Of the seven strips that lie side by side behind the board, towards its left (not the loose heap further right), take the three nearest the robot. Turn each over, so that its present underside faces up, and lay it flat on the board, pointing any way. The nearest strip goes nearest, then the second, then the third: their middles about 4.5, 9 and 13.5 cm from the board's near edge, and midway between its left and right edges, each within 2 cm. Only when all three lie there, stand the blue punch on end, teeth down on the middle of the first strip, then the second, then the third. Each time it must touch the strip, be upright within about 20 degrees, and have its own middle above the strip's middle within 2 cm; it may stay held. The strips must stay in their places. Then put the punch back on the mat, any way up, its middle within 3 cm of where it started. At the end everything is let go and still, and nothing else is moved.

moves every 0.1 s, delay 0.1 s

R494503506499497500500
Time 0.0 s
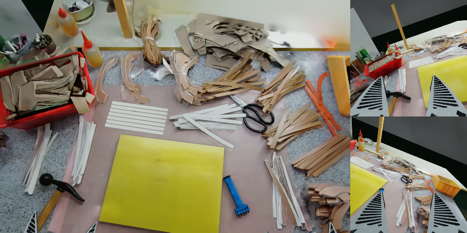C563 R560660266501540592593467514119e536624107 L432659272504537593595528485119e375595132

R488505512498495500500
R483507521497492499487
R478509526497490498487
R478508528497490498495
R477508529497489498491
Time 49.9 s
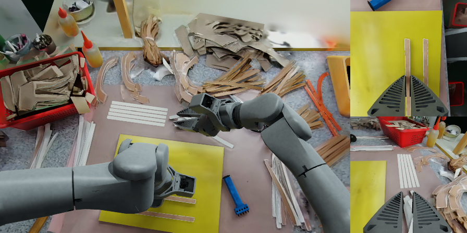C563 R493694350437572529531489595023e561625241 L480701290499600498486498401010e422570257

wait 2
R493501501 L501502500
R486503503501501499500 L501504500
R473502506503502499500 L500505499
R465502507504503499500 L500506498
R473502503 L500505499
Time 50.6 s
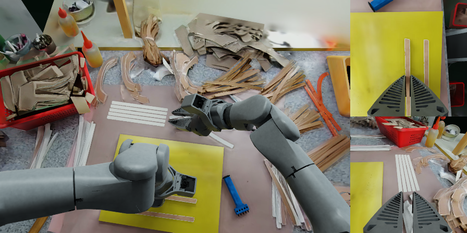C563 R487696353439572533533486593023e557625241 L480702290499600498486498401010e423571257

R477503502501501500500 L500503499500500500522
R479504505502502499500 L499502499500500500522
R477501504 L499502499500500500513e504494500
R485499503502500500500 L498502499e505494500
R488500504 L500499503
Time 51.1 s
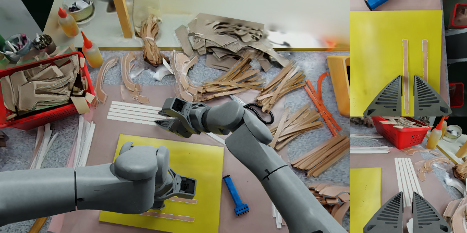C563 R476699354441572536536483592023e549625241 L480703290499600498485498401030e423570257

R490503503
R490502502 L499501499
R492499503 L499501499
R494500503 L499501499
R496500503
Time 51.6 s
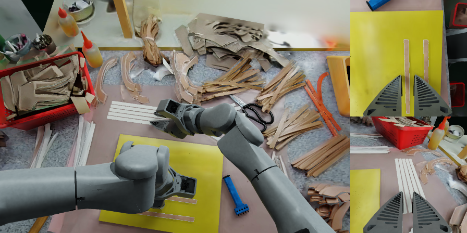C563 R472702355441572536535483592023e543624241 L480703290499600498486498401031e424569257

R497500503
R498499503 Le505494500
R498500502 Le505493500
R499501501 L501498503
R500502500e500502498
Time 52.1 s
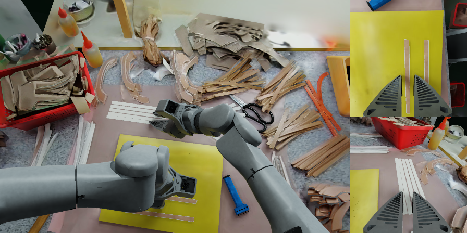C563 R472703355440571537535482592023e540623242 L480703290499600498486498401030e425568257

Re501503498
hold
R500500500 L500500500
L500500500
R500499500
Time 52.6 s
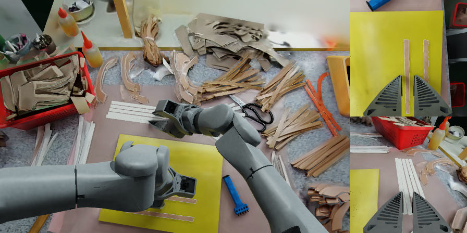C563 R471703356440571537535482592023e540623242 L480703290499600498486498401030e425568257

R501498500
R501497499
R502498500
R502499501
R501499502
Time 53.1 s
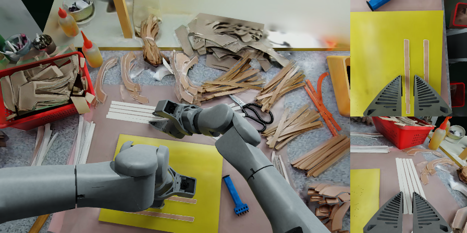C563 R471703355441572537535482592023e541623242 L480703290499600498486498401031e425568257

hold
hold
hold
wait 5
R505499501 L500499500
R509500500499500501500
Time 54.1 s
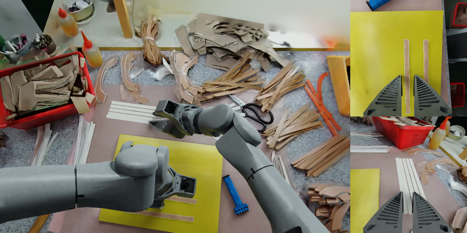C563 R472703355440572537535482592023e541623242 L480703290499600498486498401031e425568257

R514501500 L500497500
R516501500498501501500 L499495500
R518501499497502501500 L499492500
R517501499497502502500 L498490500
R518501499497501502500 L498490500
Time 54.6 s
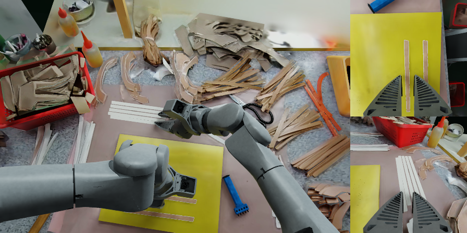C563 R477703354439571535535485592023e545624242 L480701290499600499485498401031e425566257

R517501499 L498490500
R517500500498501500500 L497491500
R515501500 L497491501e502489498
R509497501 L497493501e502490498
R506495501 L500494504
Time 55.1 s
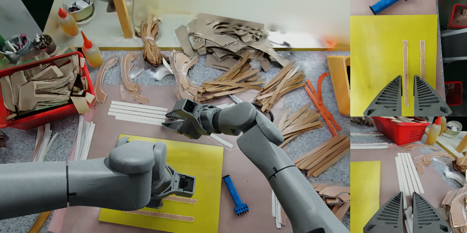C563 R483703353439572533536488593023e550625242 L480697289499600498486498401031e424563256

R503493501 L500497502
R501493501
R500493501 L500499500
R499492501 L500498500
R499491501
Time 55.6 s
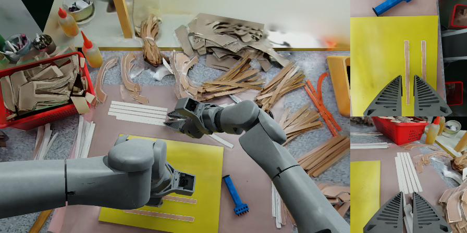C563 R484701353439572533536488593023e552625241 L480696290499600498486498401031e424561256

R499492501
R500495501
R499496501 Le503495499
R499496501 Le503495499
R499496501 L501498503
